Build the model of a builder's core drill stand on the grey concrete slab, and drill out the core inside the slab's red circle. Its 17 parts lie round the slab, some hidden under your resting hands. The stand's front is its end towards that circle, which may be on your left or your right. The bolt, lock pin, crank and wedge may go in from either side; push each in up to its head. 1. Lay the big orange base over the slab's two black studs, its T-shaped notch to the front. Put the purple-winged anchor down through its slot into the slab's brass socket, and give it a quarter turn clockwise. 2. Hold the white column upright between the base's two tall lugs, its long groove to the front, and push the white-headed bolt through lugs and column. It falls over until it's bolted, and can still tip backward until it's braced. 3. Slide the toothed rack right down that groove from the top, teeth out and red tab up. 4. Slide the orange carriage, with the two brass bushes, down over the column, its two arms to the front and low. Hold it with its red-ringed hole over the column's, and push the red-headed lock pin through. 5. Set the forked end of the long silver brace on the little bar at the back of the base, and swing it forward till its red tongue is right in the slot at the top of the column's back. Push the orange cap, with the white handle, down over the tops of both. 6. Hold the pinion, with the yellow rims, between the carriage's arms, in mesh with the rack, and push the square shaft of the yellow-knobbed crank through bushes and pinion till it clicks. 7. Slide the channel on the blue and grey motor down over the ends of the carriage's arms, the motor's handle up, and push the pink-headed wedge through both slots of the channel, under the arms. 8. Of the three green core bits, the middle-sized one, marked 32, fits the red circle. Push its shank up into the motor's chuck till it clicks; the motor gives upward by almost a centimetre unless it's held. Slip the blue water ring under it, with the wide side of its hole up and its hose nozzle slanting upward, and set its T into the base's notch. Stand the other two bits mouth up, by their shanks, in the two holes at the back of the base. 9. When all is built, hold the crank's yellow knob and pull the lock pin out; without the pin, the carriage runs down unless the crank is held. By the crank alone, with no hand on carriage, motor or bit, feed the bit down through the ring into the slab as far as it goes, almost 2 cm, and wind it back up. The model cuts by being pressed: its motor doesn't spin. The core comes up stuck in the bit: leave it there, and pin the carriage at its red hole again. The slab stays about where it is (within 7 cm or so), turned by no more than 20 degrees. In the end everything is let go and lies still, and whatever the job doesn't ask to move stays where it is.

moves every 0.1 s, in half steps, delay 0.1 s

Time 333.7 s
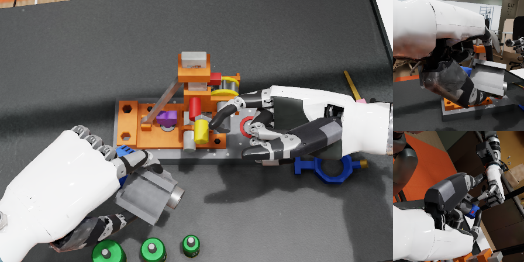C567 R510624304413477456451547573051e566629260 L488643298561574528453562438051e434611229

L513498490527530509490
L515496492529528512490
L515494494531526512490
L515492494532522516490
